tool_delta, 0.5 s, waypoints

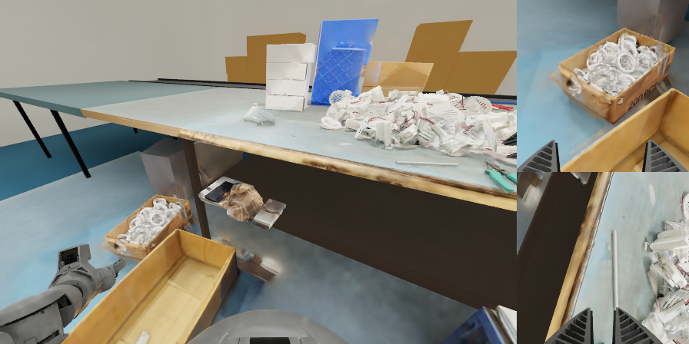R 430 120 289, -5 70 71, 8 -71 70, 18. L -472 553 367, -37 62 69, 88 0 47, 74. Base. Camera 991, 0 50 87, 100 0 0

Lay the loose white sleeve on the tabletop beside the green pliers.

done
